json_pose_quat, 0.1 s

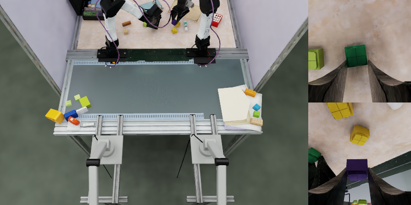R 207 -132 96, -8 6 -100, -72 -69 2, 32. L 228 11 25, 64 -26 -72, -37 -93 1, 32. Camera -1045 17 1318, 45 0 -89, -1 -100 -1
{"right": {"position": [0.207, -0.132, 0.096], "rotation": [0.011, -0.919, 0.392, 0.046], "gripper": 0.032}, "left": {"position": [0.228, 0.011, 0.025], "rotation": [0.073, 0.911, -0.172, 0.367], "gripper": 0.032}}

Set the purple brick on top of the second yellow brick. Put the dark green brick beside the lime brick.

{"right": {"gripper": 0.020}, "left": {"position": [0.231, 0.009, 0.026], "rotation": [0.089, 0.909, -0.158, 0.375], "gripper": 0.019}}
